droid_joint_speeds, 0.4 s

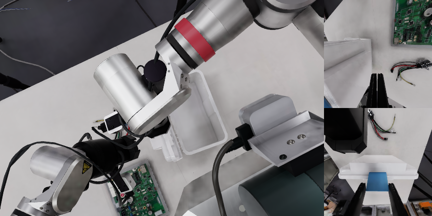R joints -116 -20 92 -92 83 -76 106, 251 65 287, -2 -13 -99, 99 -14 0, 48. L joints -23 67 -40 -118 -102 -52 62, 213 164 175, -6 -52 -85, 11 84 -53, 0. Camera 146 102 933, 17 -9 -98, -46 -89 0

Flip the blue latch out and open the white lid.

[0.03, -0.24, 0.03, -0.33, 0.09, 0.11, 0.09, 0.51, -0.01, 0.00, 0.00, 0.02, 0.03, 0.00, 0.05, 0.99]
